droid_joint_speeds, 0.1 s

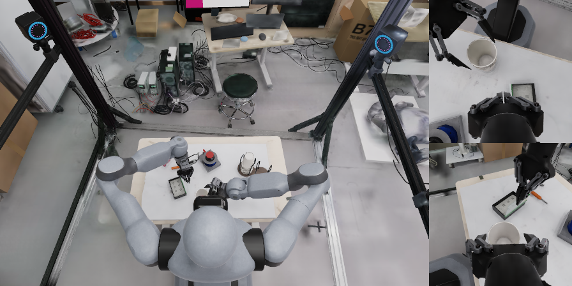R joints 22 51 -89 117 80 -23 11, 356 60 116, 22 59 -78, 94 -34 0, 89. L joints -28 -52 82 -86 -6 -25 69, 429 139 114, -24 -9 -97, -35 94 0, 4. Camera -157 -11 1459, 54 0 -84, -1 -100 0

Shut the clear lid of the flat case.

[0.23, -0.28, 0.03, 0.28, 0.08, -0.15, -0.09, 0.00, 0.13, -0.07, 0.02, 0.16, 0.03, -0.03, -0.09, 0.97]
